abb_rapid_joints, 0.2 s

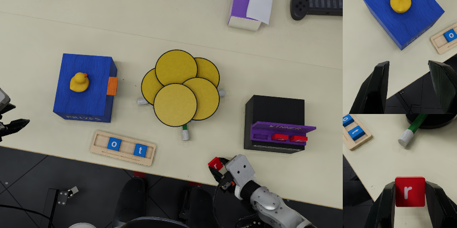R joints -22 -92 61 -36 67 -5 3, 210 -107 55, 48 68 -56, 74 -65 -15, 31. L joints -89 116 -74 11 -49 41 -75, 234 351 211, 46 -29 -84, -55 -83 -1, 44. Camera 134 -1 846, 24 4 -97, 16 -99 0
T_ROB_R: MoveAbsJ [-21.6,-91.9,60.9,-35.8,67.2,-4.9,2.6], vmax, fine, tool0;
T_ROB_R: g_MoveTo 31.1;
T_ROB_L: MoveAbsJ [-88.8,116.1,-73.9,10.6,-48.8,40.6,-74.9], vmax, fine, tool0;
T_ROB_L: g_MoveTo 43.9;

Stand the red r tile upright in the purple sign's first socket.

T_ROB_R: MoveAbsJ [-12.0,-92.3,62.5,-31.8,61.7,-25.4,0.1], vmax, fine, tool0;
T_ROB_R: g_MoveTo 20.4;
T_ROB_L: g_MoveTo 44.3;
